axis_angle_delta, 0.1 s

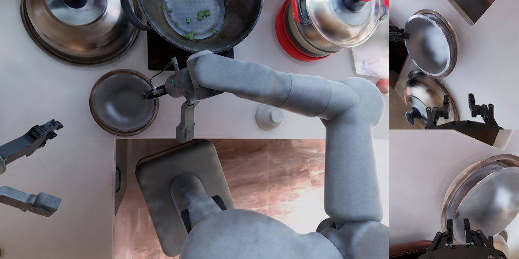R 453 42 91, 11 38 -92, -3 93 38, 18. L 430 301 173, 25 -52 -82, -34 74 -58, 31. Camera 356 82 766, -6 -18 -98, -32 -93 19

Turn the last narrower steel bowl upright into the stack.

right position: 0.1 -0.2 1.2; rotation: -0.81 -0.58 -0.08 0.5; gripper: 1.9
left position: 0.0 0.0 0.0; gripper: 3.2
